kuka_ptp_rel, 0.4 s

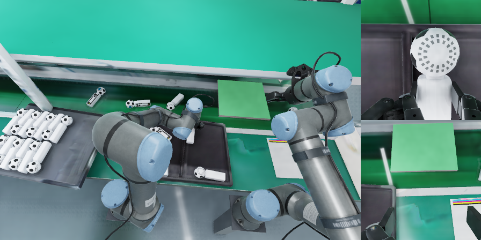R joints -72 -55 -111 -76 82 15, 382 -363 418, 48 1 -88, -1 -100 -1, 87. L joints -113 -102 -121 -35 94 -21, 433 -7 65, 20 -1 -98, -6 -100 0, 42. Camera -181 36 1039, 57 2 -82, 7 -100 2

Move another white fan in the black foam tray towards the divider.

L: PTP_REL {A1 0.03, A2 -0.38, A3 -0.29, A4 0.71, A5 -0.01, A6 0.03}
L: GRIP(2.1)
